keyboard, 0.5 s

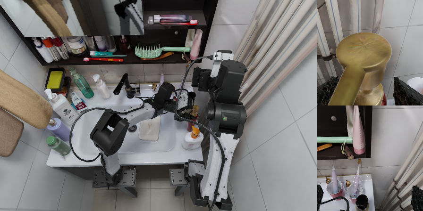R 180 463 429, 6 37 93, 100 0 -7, 94. L 167 753 425, 94 31 -12, -14 1 -99, 56. Camera 946, -1 85 53, 100 1 0

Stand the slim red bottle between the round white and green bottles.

L> f1 w1 x32
